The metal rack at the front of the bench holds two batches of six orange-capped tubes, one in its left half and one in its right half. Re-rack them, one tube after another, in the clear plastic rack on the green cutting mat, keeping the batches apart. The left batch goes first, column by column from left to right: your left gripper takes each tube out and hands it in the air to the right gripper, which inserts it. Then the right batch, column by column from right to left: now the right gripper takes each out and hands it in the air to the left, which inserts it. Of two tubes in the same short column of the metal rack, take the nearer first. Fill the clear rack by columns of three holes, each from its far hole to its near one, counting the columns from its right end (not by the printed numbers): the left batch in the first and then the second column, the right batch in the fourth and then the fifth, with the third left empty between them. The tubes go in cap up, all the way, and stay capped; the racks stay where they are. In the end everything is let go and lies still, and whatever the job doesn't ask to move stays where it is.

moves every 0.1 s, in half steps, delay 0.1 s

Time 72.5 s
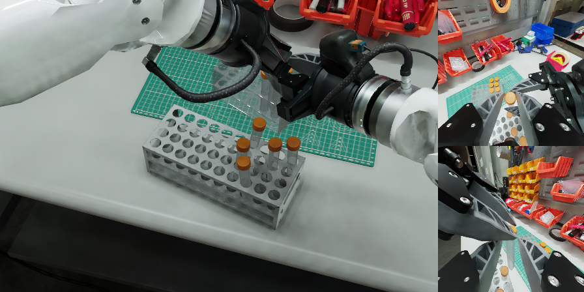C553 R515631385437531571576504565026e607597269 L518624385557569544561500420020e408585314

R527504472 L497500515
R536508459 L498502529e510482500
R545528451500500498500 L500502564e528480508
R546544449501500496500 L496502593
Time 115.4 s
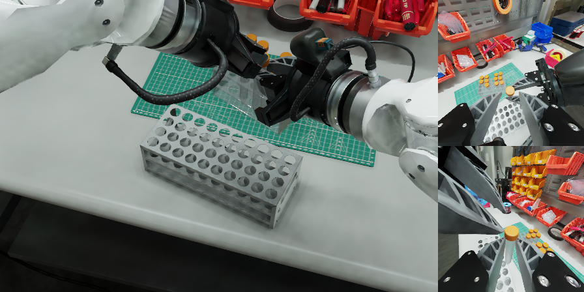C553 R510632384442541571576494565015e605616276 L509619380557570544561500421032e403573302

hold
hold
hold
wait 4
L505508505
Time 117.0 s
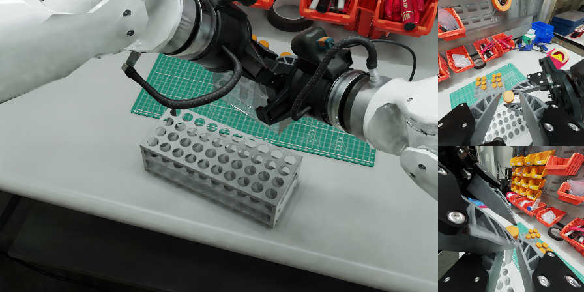C553 R510631384442540571576494565015e605616276 L513624383557570544561500420032e407571303

L500500502502500498482
L498500500500500500490
L500500498498500500494
L500500500500500500494
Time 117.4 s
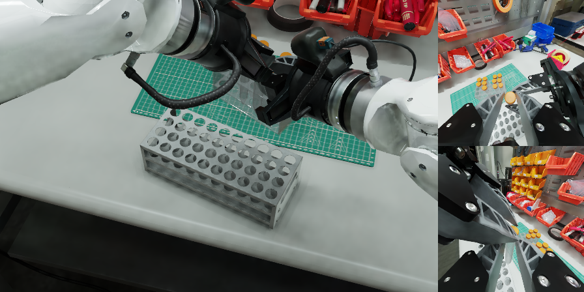C553 R510631384442541571576494565015e605616276 L512624383557569544561500421020e407571303

L500500500500500500494
L500500500500500500504
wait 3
R500500500500500500514
R500500500500500500512
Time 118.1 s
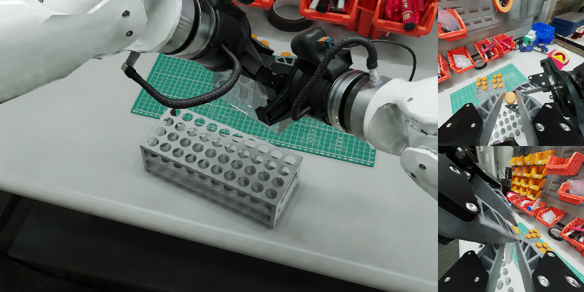C553 R510631384442541571576494565017e605616276 L512624383557569544561500421020e407571303

R500500500500500500509
hold
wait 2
R508500490 L497500513
R516500480 L493500526
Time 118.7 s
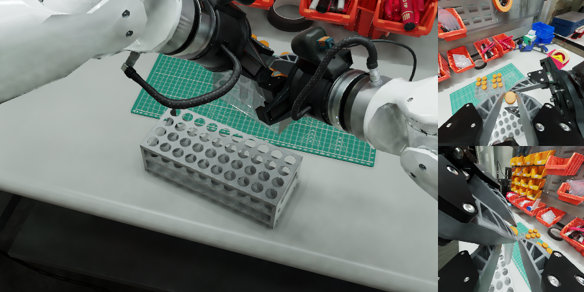C553 R510631384443541571576494565026e606616275 L512624383557569544561500421020e407571304

R538500457 L485502561
R554502439 L480504586
R575502430 L472506606
R583502429 L469508613500498502500
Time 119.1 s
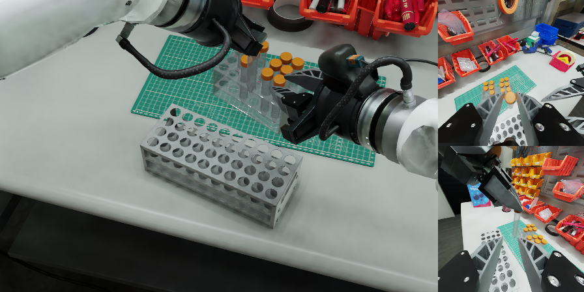C553 R519631375442540571576494565026e611615264 L510623396558569544560500420020e411572308

R591502429 L470518615
R591504429 L472526615
R584504435 L482558586
R579504438 L490582559
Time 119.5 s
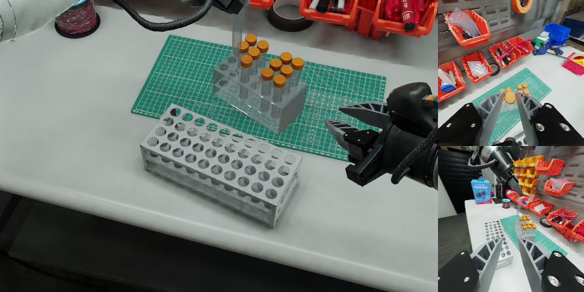C553 R535631361442540571575494566026e616613242 L505626417558569544560501420020e421576316

R556502455 L499576523
R539502473 L500552508
R514502487 L500522502
R505502495 L500512498
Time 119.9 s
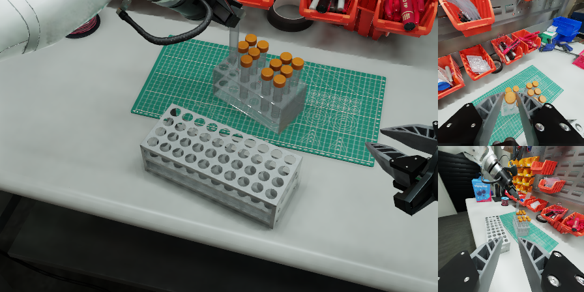C553 R546631353443540571576494565026e615612228 L505639422557569544561501421020e424580320

R497502497
hold
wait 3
L500506502502500500500
L502512502502500498500
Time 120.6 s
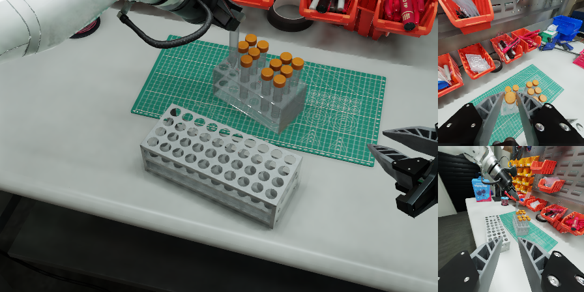C553 R546631352442540571576494565026e615611227 L505639422557569545561502421020e423581321

L502528500
L502538498
L500550498
L500556498
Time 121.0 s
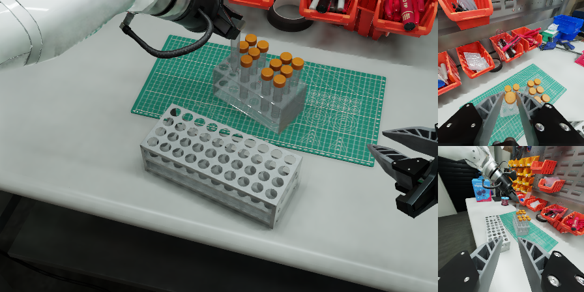C553 R546631352442540571576494565026e615611227 L505644422558568545561501421020e423583321

L497556497
L499552496
L500538498
L500528498e493520506
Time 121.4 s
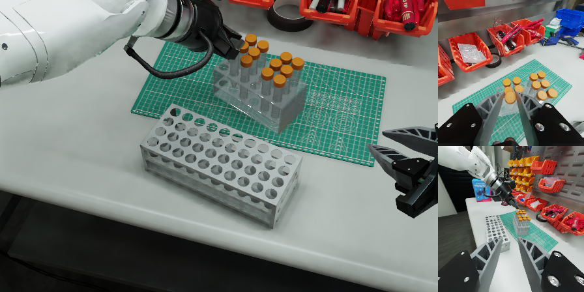C553 R546631352442540571576494565026e615611227 L505653422558568545561501421020e422586322

L498516500e493516504
L502508500
L502504500500500500514
L500500500502500500506
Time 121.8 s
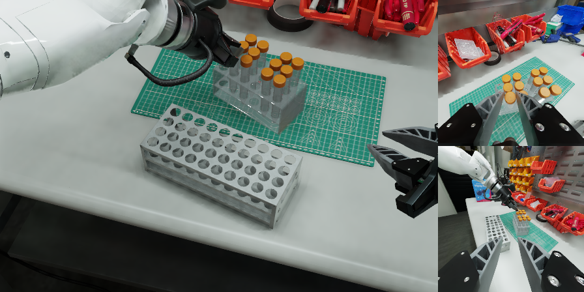C553 R546631352442540571576494565026e615611227 L505657422558568545561501421022e421589323

hold
hold
hold
hold
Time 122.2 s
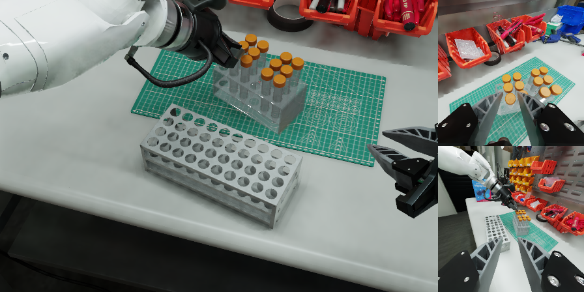C553 R546631352442540571576494565026e615611227 L505657422558568545561501421026e421589323

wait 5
L498488498500500500518
L495474497500500500518
L480440494500500500511
L465416491
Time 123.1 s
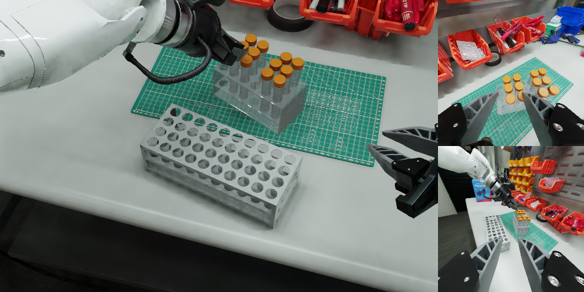C553 R546631352442540571576494565026e615611227 L504653421557569545561501421043e420587322

L446410497
L432422498
L441450501e469496480
L460466505e477502489
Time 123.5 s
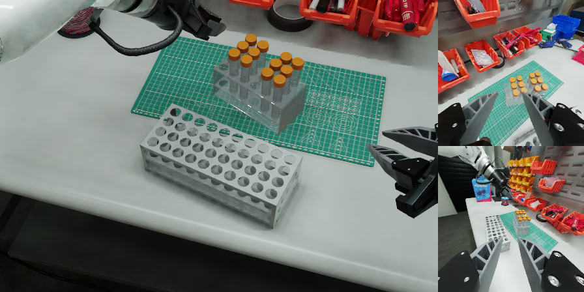C553 R546631352442540571576494565026e615611227 L492637420557569545561502421044e414583317

L485484499
L494494501
hold
hold
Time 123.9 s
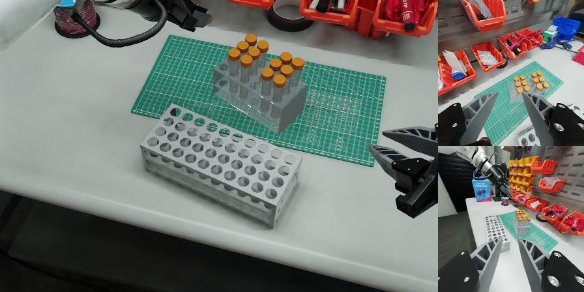C553 R546631352442540571576494565026e615611227 L490636420557568545561501421044e412583316

hold
hold
hold
hold
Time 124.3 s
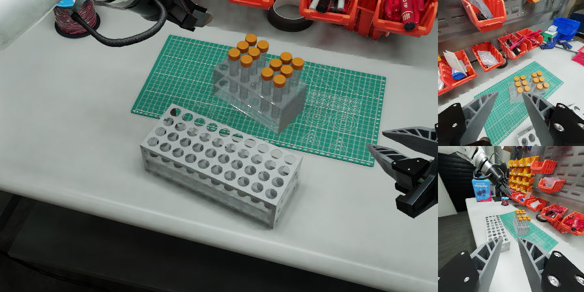C553 R546631352442540571576494565026e615611227 L490636420557568545561501421044e412583316

hold
hold
hold
hold
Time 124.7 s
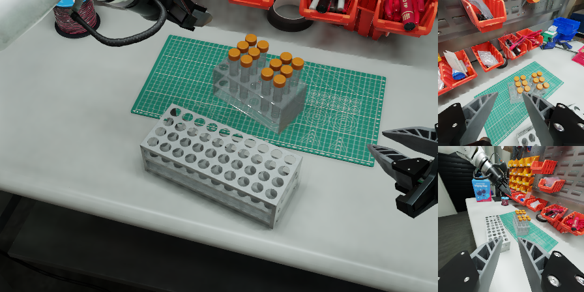C553 R546631352442540571576494565026e615611227 L490635420557568545561501421044e412583316

hold
hold
hold
hold
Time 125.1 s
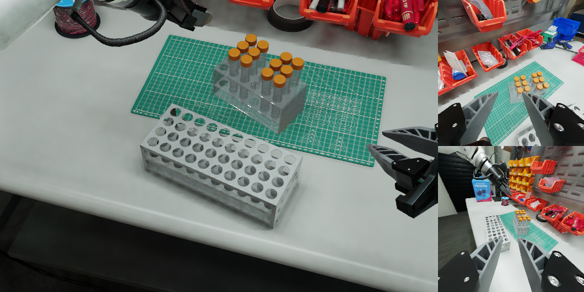C553 R546631352442540571576494565026e615611227 L490635420557568545561501421044e412583316

done
